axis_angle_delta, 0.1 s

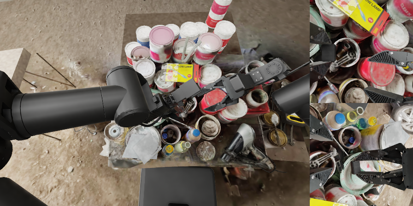R 402 24 298, -16 56 -81, 89 44 13, 55. L 388 121 271, 39 -40 -83, -83 -55 -12, 35. Camera 171 204 845, 35 2 -94, 9 -100 1

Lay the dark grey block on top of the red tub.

right position: 0.1 1.0 0.0; rotation: -0.21 -0.01 0.98 2.6; gripper: 5.3
left position: -0.5 -1.3 0.1; rotation: -0.32 0.00 -0.95 1.6; gripper: 2.4
